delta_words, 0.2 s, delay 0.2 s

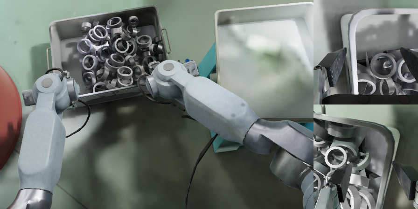R -5 1097 518, -14 89 43, 33 46 -83, 59. L -281 1086 469, -8 91 42, -19 -43 89, 74. Camera 1195, 0 93 36, 100 0 0

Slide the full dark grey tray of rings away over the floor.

R left 1 up 4 tipaway 0 close 7 L down 1 near 1 tipaway 0 close 3
